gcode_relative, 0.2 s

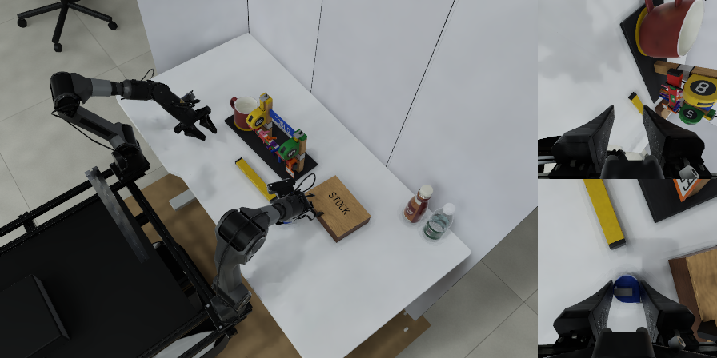R 276 -182 27, 11 33 -94, 95 -31 0, 41. L 227 174 101, 43 -46 -77, 70 -37 61, 44. Camera -151 -672 1291, 31 42 -85, 81 -59 0

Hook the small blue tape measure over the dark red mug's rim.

T1 G91 G1 X-2.3 Y15.9 Z20.3 A2.5 B1.3 C-1.7 S0.0
T2 G91 G1 X2.1 Y5.7 Z0.1 A4.5 B-5.2 C-2.9 S48.2
